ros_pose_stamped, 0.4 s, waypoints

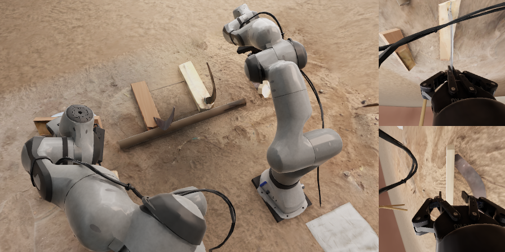R 558 -551 91, -62 -27 -74, 61 42 -67, 64. L 348 507 259, 16 44 -88, -94 34 0, 4. Camera -182 255 1132, 47 -22 -86, -42 -91 0
right_pose: {position: {x: 0.5577, y: -0.5508, z: 0.0909}, orientation: {x: -0.454, y: -0.814, z: 0.288, w: 0.221}}
right_gripper: {position: 0.0640}
left_pose: {position: {x: 0.3481, y: 0.5072, z: 0.2589}, orientation: {x: -0.559, y: 0.793, z: 0.139, w: 0.198}}
left_gripper: {position: 0.0041}

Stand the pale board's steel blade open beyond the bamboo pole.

right_pose: {position: {x: 0.5578, y: -0.5506, z: 0.0910}, orientation: {x: -0.454, y: -0.814, z: 0.288, w: 0.220}}
right_gripper: {position: 0.0638}
left_pose: {position: {x: 0.3586, y: 0.5337, z: 0.3617}, orientation: {x: -0.556, y: 0.790, z: 0.151, w: 0.210}}
left_gripper: {position: 0.0002}
